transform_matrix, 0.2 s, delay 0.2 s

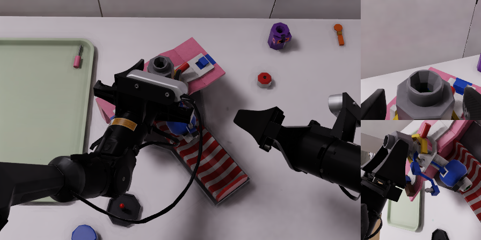R 263 -114 216, 54 69 -49, 4 -60 -80, 98. L 385 47 184, 92 -30 -24, -31 -95 1, 60. Camera -28 -8 864, 43 2 -90, 2 -100 -1
right matrix: 0.842 0.035 0.538 0.263 -0.413 -0.600 0.685 -0.114 0.347 -0.799 -0.491 0.216; gripper: 0.098
left matrix: 0.233 -0.306 0.923 0.385 -0.067 -0.952 -0.299 0.047 0.970 0.008 -0.242 0.184; gripper: 0.060

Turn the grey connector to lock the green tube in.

right matrix: 0.843 0.034 0.537 0.263 -0.412 -0.601 0.685 -0.114 0.346 -0.799 -0.492 0.216; gripper: 0.099
left matrix: 0.228 -0.246 0.942 0.385 -0.060 -0.969 -0.239 0.046 0.972 -0.002 -0.236 0.186; gripper: 0.062
